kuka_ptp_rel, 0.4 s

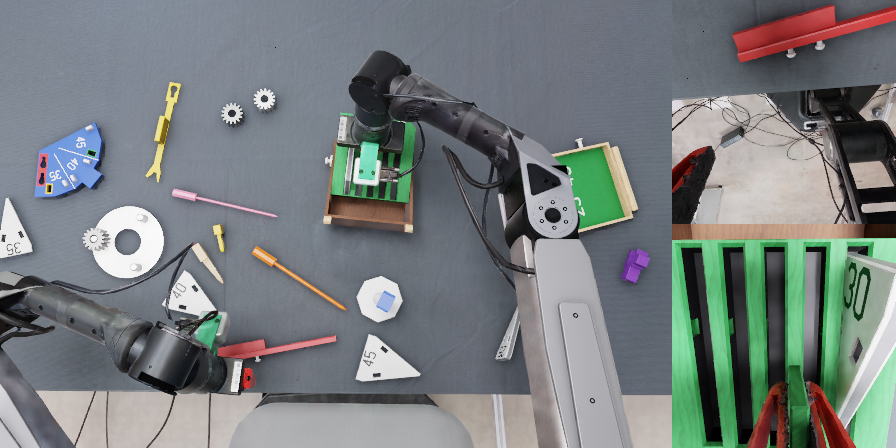R joints 30 177 -121 -1 -88 -116, 513 -53 94, -17 2 -99, 13 99 0, 7. L joints -24 133 -20 6 89 -108, 134 196 157, -25 -6 -97, -8 -99 9, 98. Camera 279 0 995, 11 1 -99, -2 -100 -1

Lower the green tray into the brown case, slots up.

R: PTP_REL {A1 -0.41, A2 0.24, A3 -0.63, A4 -0.33, A5 0.24, A6 -0.39}
R: GRIP(0.0)
